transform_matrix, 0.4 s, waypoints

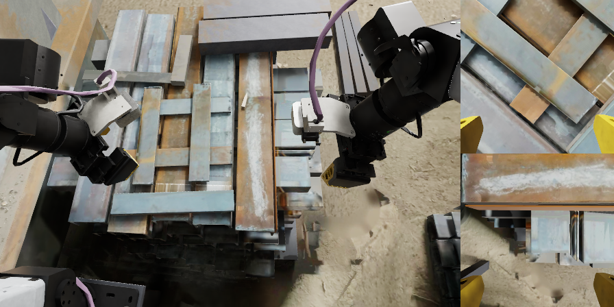R 273 -111 98, -7 41 -91, 99 11 -2, 82. L 259 250 82, 30 -25 -92, -68 -73 -2, 84. Camera 52 -2 554, 41 9 -91, 11 -99 -5
right matrix: -0.090 0.994 -0.067 0.273 0.907 0.109 0.406 -0.111 0.411 -0.024 -0.911 0.098; gripper: 0.082
left matrix: 0.672 -0.679 0.296 0.259 -0.633 -0.734 -0.247 0.250 0.385 -0.021 -0.923 0.082; gripper: 0.084

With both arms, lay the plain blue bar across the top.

right matrix: -0.104 0.992 -0.070 0.204 0.911 0.123 0.394 0.036 0.400 -0.023 -0.916 0.080; gripper: 0.084
left matrix: 0.221 -0.971 0.095 0.182 -0.884 -0.240 -0.400 0.249 0.411 0.005 -0.911 0.076
